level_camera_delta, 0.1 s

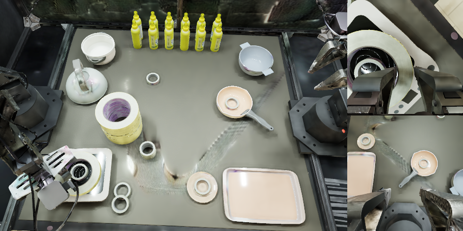R 340 462 351, -51 86 0, 0 0 100, 43. L -285 679 153, 13 98 -17, -73 -2 -69, 24. Camera 730, 1 88 48, 100 -2 0

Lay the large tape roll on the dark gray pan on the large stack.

R500500500500500500501 L500500500500500500485
